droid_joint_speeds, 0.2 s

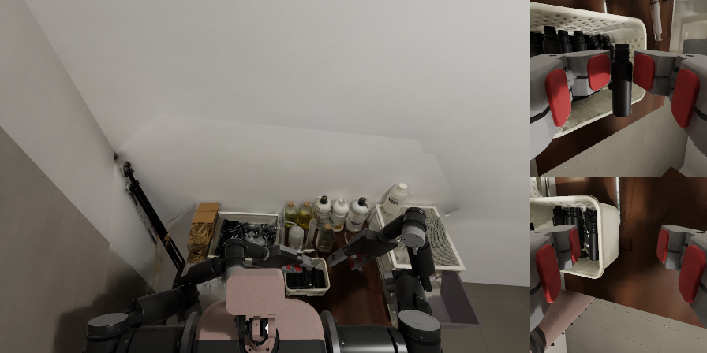R joints -45 68 -103 118 74 -130 -121, 355 -334 154, 4 37 -93, 0 -93 -37, 95. L joints -124 -120 160 -87 -22 82 -85, 346 -179 142, 13 -65 -75, -9 -76 65, 17. Camera -126 -27 1223, 69 2 -73, 0 -100 -2

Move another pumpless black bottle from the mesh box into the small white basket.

[0.00, 0.00, 0.00, 0.00, 0.00, 0.00, 0.00, 0.11, 0.16, -0.07, 0.15, 0.44, 0.13, -0.46, 0.12, 0.84]
